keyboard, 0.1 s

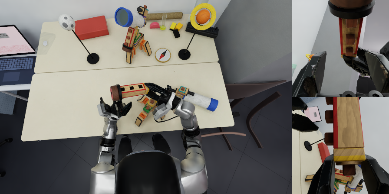R 1 443 158, -88 -7 46, 24 -92 32, 31. L -72 476 128, 54 -73 42, 38 -23 -89, 51. Camera 703, 0 96 27, 100 0 0

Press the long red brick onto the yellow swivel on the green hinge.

R> x11
